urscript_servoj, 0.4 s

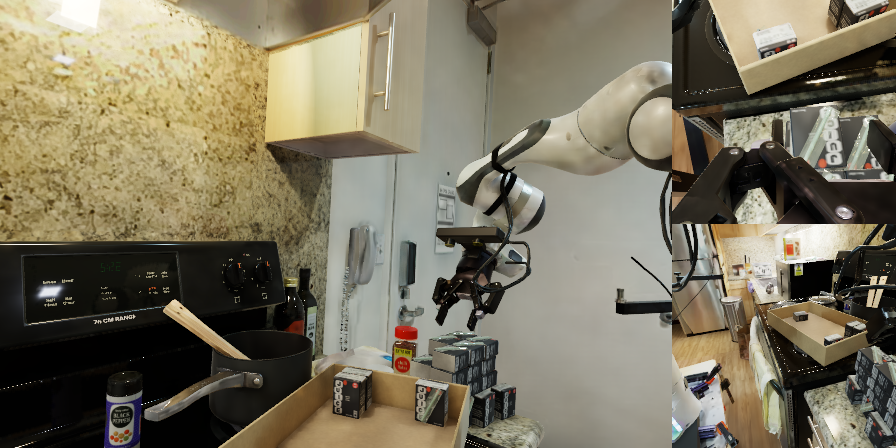R joints -20 21 -31 -96 41 86 52, 485 -294 141, 16 63 -76, 95 -32 -6, 64. Camera 330 532 325, 46 -89 0, -89 -46 5
servoj([-0.3502, 0.3585, -0.5382, -1.6749, 0.7239, 1.5021, 0.9065])
rq_move(69)

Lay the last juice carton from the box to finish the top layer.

servoj([-0.0241, 0.0147, -0.4713, -1.9196, 0.1192, 1.8371, 1.2959])
rq_move(71)
